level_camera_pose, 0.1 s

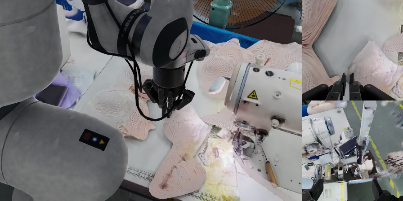R 579 321 90, 32 88 36, 75 0 -66, 89. L 51 669 615, 2 100 -2, 92 -2 -40, 11. Camera 724, 1 71 70, 100 -1 0
R645580272532588536575500434089 L513667404502600498592498460011

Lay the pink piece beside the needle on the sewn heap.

L513665404502600497592497460000
